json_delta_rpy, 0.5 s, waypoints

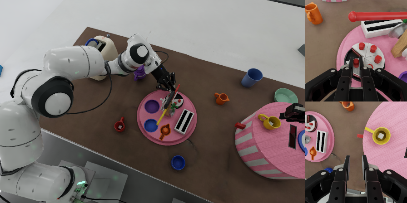R 482 -341 350, 22 25 -94, 7 -97 -24, 23. L 601 54 73, -29 -75 -59, -93 36 -1, 14. Camera 151 -4 859, 40 16 -90, 36 -93 -1

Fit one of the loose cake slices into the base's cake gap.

{"right": {"position": {"x": 0.0, "y": 0.1, "z": -0.1}}, "left": {"position": {"x": 1.1, "y": -1.8, "z": -12.5}, "rotation": {"roll": 0.0, "pitch": 0.4, "yaw": -0.3}, "grip": 0.00}}
